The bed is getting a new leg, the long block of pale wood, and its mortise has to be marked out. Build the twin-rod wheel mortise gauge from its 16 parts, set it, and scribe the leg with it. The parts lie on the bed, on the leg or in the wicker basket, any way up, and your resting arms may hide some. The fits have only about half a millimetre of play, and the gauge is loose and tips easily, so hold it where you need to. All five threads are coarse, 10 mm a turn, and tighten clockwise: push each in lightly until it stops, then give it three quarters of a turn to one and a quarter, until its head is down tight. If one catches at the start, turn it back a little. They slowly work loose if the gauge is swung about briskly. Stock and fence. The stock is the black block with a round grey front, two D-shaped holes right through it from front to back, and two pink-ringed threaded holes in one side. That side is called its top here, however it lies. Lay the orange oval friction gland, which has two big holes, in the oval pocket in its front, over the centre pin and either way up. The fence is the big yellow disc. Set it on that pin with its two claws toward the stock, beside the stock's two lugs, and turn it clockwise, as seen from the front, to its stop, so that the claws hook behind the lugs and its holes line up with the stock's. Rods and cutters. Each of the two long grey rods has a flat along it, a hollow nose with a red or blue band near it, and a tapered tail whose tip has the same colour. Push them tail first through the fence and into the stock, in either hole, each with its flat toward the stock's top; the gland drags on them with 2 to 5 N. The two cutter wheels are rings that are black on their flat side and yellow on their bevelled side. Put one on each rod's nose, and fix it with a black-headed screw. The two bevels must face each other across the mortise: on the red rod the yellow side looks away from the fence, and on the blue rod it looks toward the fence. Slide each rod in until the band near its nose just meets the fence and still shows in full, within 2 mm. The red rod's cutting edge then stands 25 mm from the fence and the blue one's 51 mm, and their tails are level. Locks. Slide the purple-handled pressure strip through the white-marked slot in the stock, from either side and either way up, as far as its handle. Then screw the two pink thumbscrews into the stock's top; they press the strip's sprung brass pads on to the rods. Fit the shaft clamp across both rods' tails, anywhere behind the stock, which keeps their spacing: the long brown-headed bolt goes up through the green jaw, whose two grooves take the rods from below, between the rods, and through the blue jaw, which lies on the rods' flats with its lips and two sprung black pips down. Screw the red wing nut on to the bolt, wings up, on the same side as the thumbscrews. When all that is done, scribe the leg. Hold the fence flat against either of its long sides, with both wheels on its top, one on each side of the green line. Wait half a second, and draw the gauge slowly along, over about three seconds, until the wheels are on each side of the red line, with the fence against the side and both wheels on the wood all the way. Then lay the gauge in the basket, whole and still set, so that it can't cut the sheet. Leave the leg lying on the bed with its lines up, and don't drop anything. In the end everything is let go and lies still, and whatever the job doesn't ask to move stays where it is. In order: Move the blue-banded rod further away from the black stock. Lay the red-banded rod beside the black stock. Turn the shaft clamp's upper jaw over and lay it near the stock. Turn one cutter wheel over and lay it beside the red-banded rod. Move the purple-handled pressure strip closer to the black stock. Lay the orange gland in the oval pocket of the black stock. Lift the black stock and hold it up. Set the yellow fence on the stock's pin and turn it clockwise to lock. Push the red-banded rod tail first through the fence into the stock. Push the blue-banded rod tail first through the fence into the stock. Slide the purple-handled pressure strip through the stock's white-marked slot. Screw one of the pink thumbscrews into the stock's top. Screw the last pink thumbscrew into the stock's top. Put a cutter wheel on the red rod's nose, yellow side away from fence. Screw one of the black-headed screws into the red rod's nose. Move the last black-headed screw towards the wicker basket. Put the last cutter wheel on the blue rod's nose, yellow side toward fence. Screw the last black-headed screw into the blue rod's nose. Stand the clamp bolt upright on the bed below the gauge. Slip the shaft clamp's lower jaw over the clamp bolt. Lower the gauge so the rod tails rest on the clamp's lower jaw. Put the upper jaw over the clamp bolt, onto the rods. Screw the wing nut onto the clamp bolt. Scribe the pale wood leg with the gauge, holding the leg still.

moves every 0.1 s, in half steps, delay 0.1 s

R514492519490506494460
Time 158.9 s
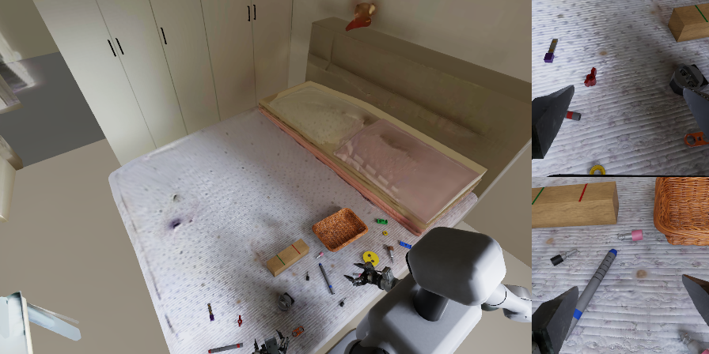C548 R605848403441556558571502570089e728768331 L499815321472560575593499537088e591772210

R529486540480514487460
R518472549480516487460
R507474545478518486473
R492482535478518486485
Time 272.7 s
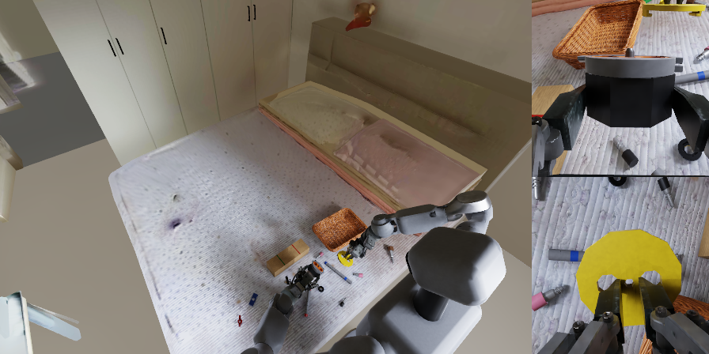C548 R602842414463593494420471552017e708725409 L562838399560536571567524430064e489761275

R447474483502480511490
R446472485504480512490
R436466481505476515490
R445470486504480512490
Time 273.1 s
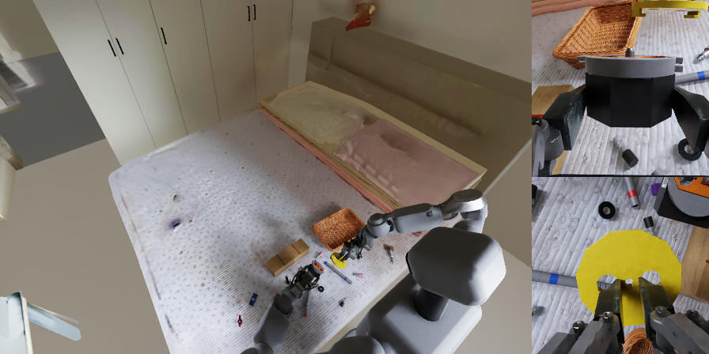C548 R592837409456589489415463538017e705726412 L562838399560536571567524430064e489761275

R445470486504480512490
R440468486503476514490
R445470489504480512490
R451476495504484512490
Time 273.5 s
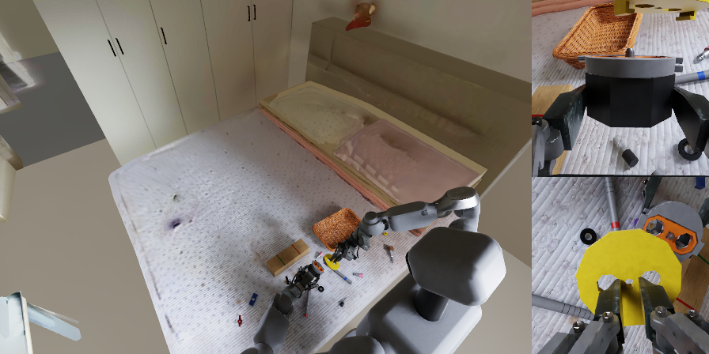C548 R581831405451585483414455524017e700726415 L562838399560536571567524430064e489761275

R456480491502482511490e481514512
R463484495504484509490e482514510
R469488492503488507490
R479492496502492504490
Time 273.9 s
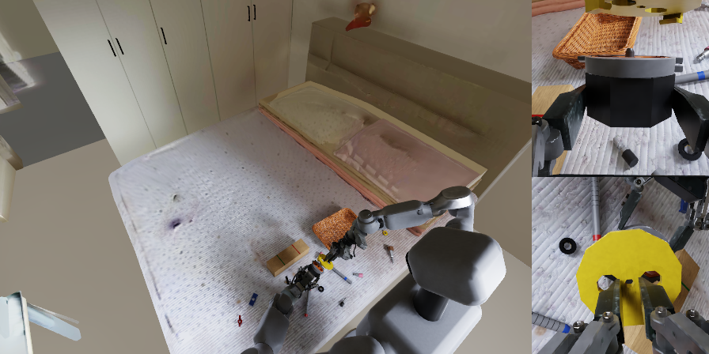C548 R573828403447582479415449513017e696728417 L562838399560536571567524430064e489761275

R482500498
R484504499
R487506499
R488506500
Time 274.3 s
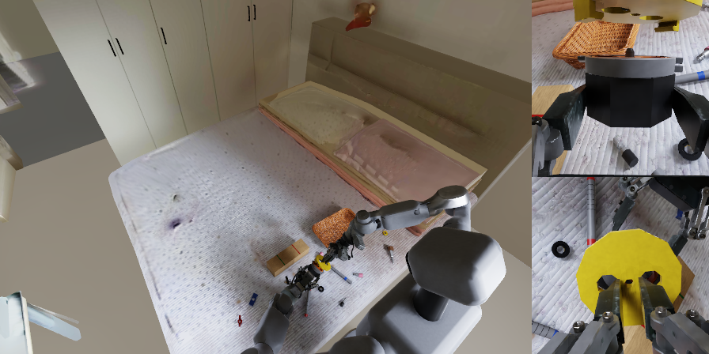C548 R570828402447582478415448510017e694728419 L562838399560536571567524430064e489761275

R488508500
R488508497
R489506498
R493504500
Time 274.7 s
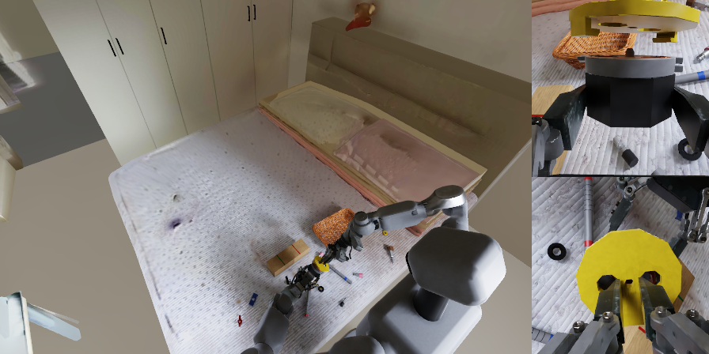C548 R568829401447582478415448510017e692729420 L562838399560536571567524430064e489761275

R496502502
R498500503
R498500503
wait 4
R497502501498500492490
R494506498497498482490
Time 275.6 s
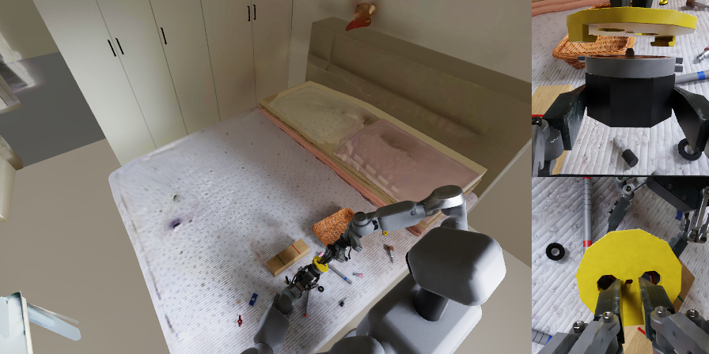C548 R568830401448582478415449511017e690729420 L562838399560536571567524430064e489761275

R487500501500498488490
R488498504
R497502501
R498502499
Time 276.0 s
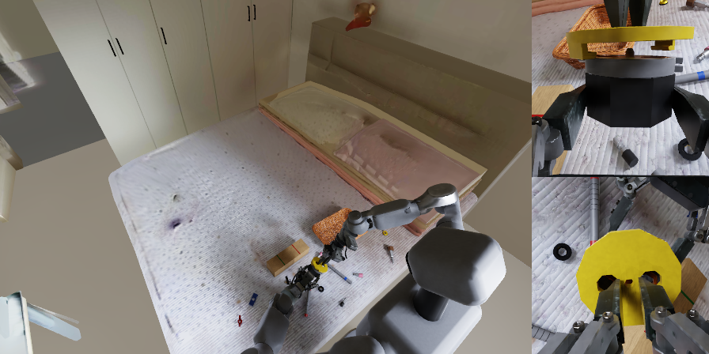C548 R567831401454586477411455510017e685729422 L562838399560536571567524430064e489761275

R499504497
R501504498
R503504499501502503490
R503504499500502507490
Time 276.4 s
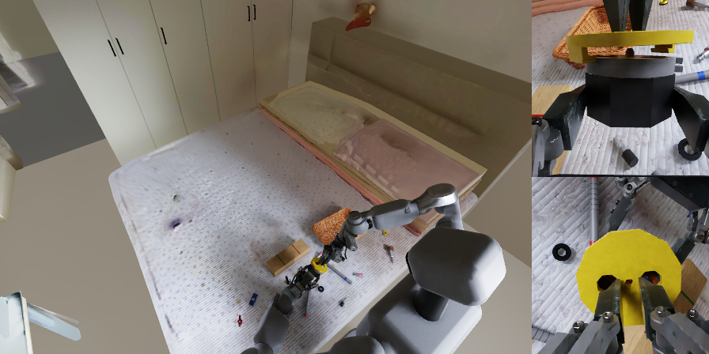C548 R566831401453585477412454510017e685730422 L562838399560536571567524430064e489761275

R505504496499502509490
R503504495497502508490
R503502495
R503502495
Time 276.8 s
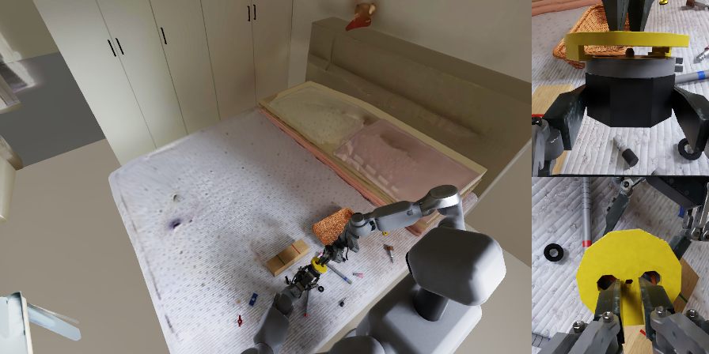C548 R566832401448583478415449512017e688730421 L561838399560536571568524430064e489761275

R500502496
R500504496
R498506496
R498506496
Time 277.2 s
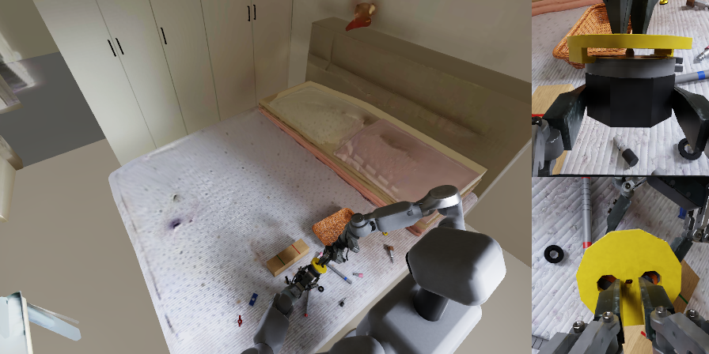C548 R566832400448582478415449512017e688731421 L561838399560536571568524430064e489761275

R497508498
R497508498
R499504497
hold
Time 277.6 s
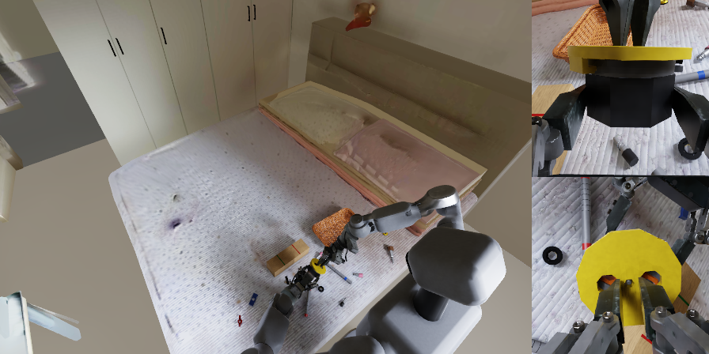C548 R565833400448582477415449512017e687731422 L561838399560536571568524430064e489761275

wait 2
R501502498493514496490
R501502498484526492490
R501500498481530493490
R502500501481530493490
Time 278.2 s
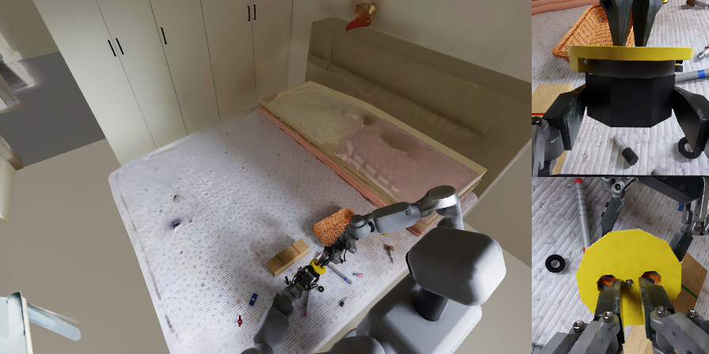C548 R565834400448582478416454527017e687732422 L561839399560537571567524430064e489761275

R503500499482530491490
R502500501482530491490
R500502500482528491490
R502502501483526494490
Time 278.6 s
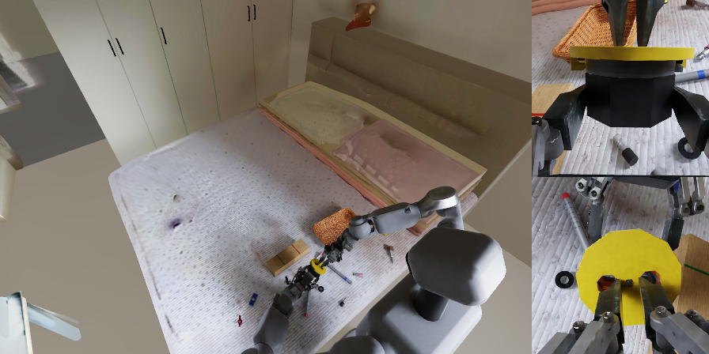C548 R565834400448583478422464551017e687733421 L561838399560537571567524430064e489761275

R502502501485522493490
R502502501487520494490
R500500500489518495490e506514494
R502502501490516496490
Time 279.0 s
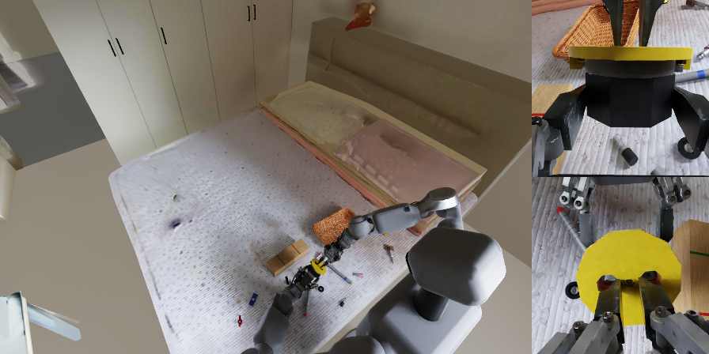C548 R565834400448583478430474566017e688734421 L561839399560537571567524430064e489761275

R501500498495508497490
R503500499
hold
hold
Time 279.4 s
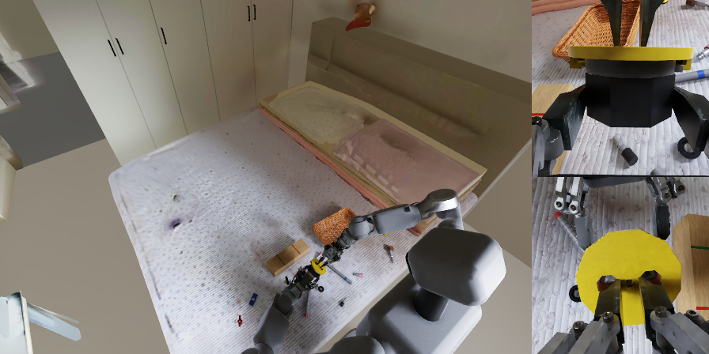C548 R565834400448583478433477571017e688736420 L561839399560537571567524430064e489761275

hold
R502502501500500500514
R500502500500500500514
R500500500500500500511
L497504501
L497504501
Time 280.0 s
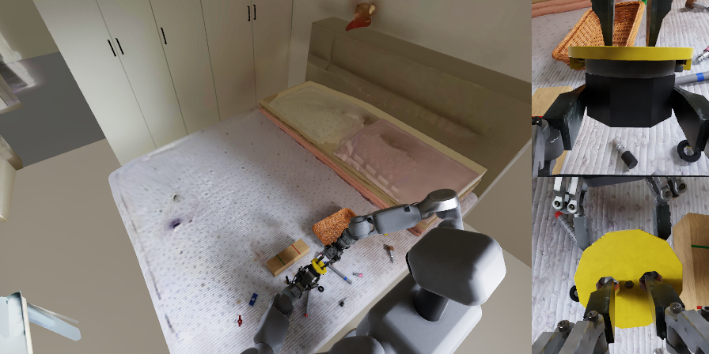C548 R565834400449583478433477571029e688736420 L562838399561536571567524430064e489761275

L497504501
L498504499
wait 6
R511484505
R522466509
R526454512
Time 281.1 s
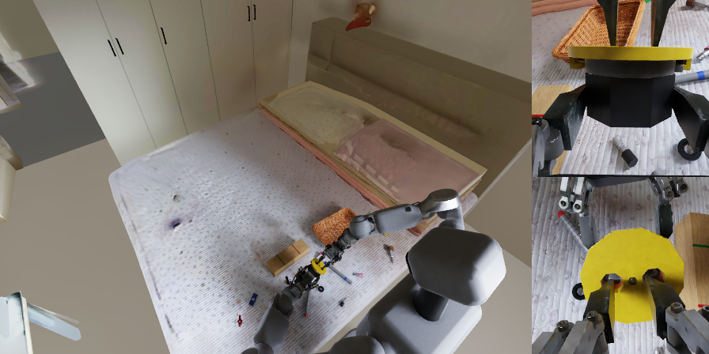C548 R567832400449583478433478571029e690735420 L562838399560536571567524430064e489761275

R525450509
R522462495505488503505 L497508472495486492490
R517474485513474506505 L493516444490474486490
R511486483510480504500 L503516443489484488490
